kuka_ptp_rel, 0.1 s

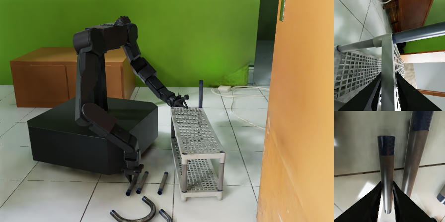R joints -16 33 57 -60 22 47 18, 258 -282 23, -1 2 -100, 99 17 0, 23. L joints -7 -44 -32 80 113 -22 -2, 364 284 242, 86 -44 -25, 11 -31 94, 32. Camera 946 -1666 972, -32 88 -34, 94 34 0

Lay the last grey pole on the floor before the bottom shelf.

R: PTP_REL {A1 -0.02, A2 -0.04, A3 -0.08, A4 0.07, A5 0.18, A6 0.07, A7 -0.04}
R: GRIP(0.0)
L: GRIP(26.8)
